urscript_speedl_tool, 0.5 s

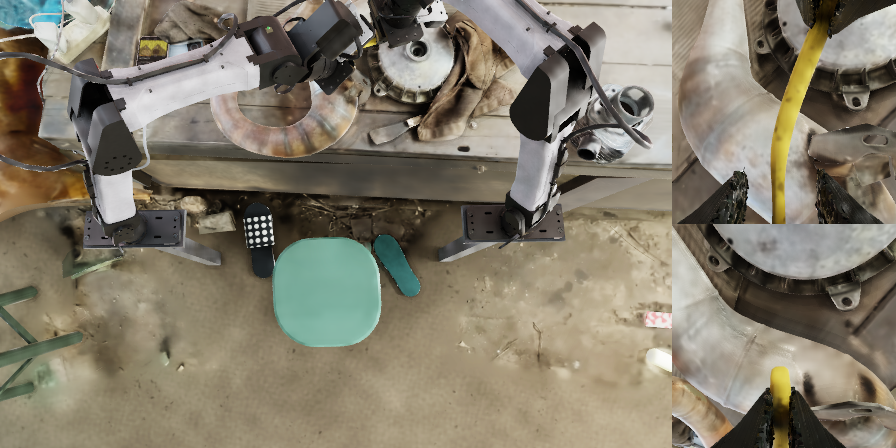R 81 738 499, -21 97 13, 35 20 -91, 9. L -2 738 456, 31 79 53, 66 22 -72, 36. Camera 904, -1 98 19, 100 1 0

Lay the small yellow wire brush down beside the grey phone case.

speedl(in_tool([-0.001, 0.000, 0.000, 0.00, -0.01, -0.01]), a=5) # right
rq_move(255) # right
speedl(in_tool([0.000, 0.000, 0.000, 0.00, 0.00, 0.00]), a=5) # left
rq_move(255) # left
